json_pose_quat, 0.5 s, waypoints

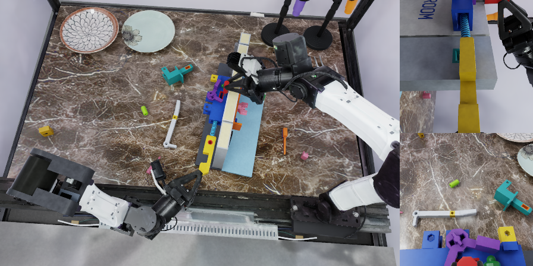R 283 -94 226, 16 83 -54, 98 -18 1, 12. L 48 -23 151, 77 -64 1, 0 1 100, 16. Camera -156 -26 926, 39 1 -92, 6 -100 2
{"right": {"position": [0.283, -0.094, 0.226], "rotation": [0.306, -0.673, -0.561, -0.372], "gripper": 0.012}, "left": {"position": [0.048, -0.023, 0.151], "rotation": [0.643, 0.636, 0.301, 0.301], "gripper": 0.016}}

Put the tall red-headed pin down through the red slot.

{"right": {"position": [0.283, -0.086, 0.230], "rotation": [0.320, -0.659, -0.564, -0.381], "gripper": 0.000}, "left": {"position": [0.048, -0.023, 0.150], "rotation": [0.642, 0.637, 0.300, 0.302], "gripper": 0.000}}
